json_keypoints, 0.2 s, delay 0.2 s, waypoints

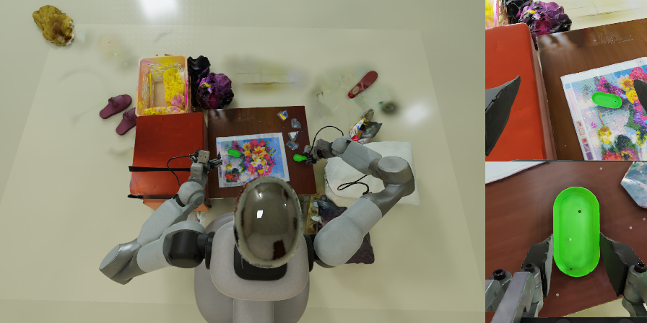R 480 -276 21, 10 45 -89, 97 -22 -1, 39. L 426 214 265, 82 -10 -56, -15 -99 -4, 92. Camera -1 49 1401, 31 1 -95, 3 -100 0
{"right": {"points": [468.6, -330.3, 127.2, 451.8, -269.9, 20.8, 508.9, -283.1, 20.5]}, "left": {"points": [326.8, 226.7, 332.1, 417.1, 158.7, 263.1, 434.1, 269.5, 267.4]}}

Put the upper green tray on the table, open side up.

{"right": {"points": [471.9, -331.7, 124.3, 461.5, -272.3, 18.0, 507.6, -283.2, 17.9]}}
